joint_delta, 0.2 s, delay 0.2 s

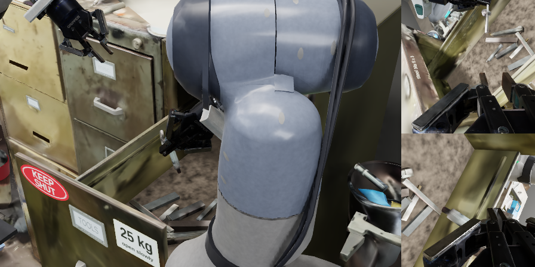R joints 22 -4 11 -138 58 117 -42, 296 2 1342, -41 62 -67, -46 49 74, 7. L joints -13 -34 17 -149 -44 113 -20, 383 251 1470, 9 -76 -64, -62 46 -63, 26. Camera -412 -583 1983, 69 48 -55, 57 -82 0

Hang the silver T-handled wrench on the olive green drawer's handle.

R476468462497577415571494 L456508433488428568464501
